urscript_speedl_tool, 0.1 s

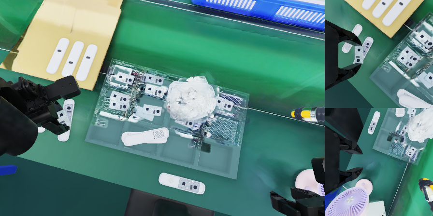R 323 558 -78, -2 98 17, 99 0 13, 49. L -324 643 143, 0 100 -1, 44 -1 -90, 64. Camera 692, 1 96 27, 100 -1 0

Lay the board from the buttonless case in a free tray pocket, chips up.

speedl(in_tool([0.000, 0.000, 0.000, 0.00, 0.00, 0.00]), a=5) # right
rq_move(122) # right
speedl(in_tool([0.093, 0.080, -0.010, 0.00, 0.05, -0.69]), a=5) # left
rq_move(117) # left
